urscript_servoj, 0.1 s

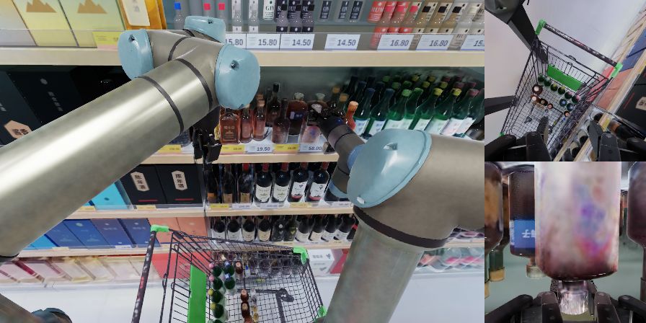R joints 70 -67 111 -225 -63 1, 731 -297 1486, 99 14 -1, -14 99 1, 32. L joints 48 -87 77 -73 -88 17, 450 97 1486, -7 12 -99, 84 54 0, 48. Camera 5 13 1871, 75 -4 -66, -4 -100 1
servoj([1.2234, -1.1618, 1.9423, -3.9270, -1.0912, 0.0146]) # right
rq_move(162) # right
servoj([0.8456, -1.5147, 1.3417, -1.2748, -1.5382, 0.2892]) # left
rq_move(114) # left

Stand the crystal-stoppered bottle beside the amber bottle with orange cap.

rq_move(237) # right
rq_move(116) # left
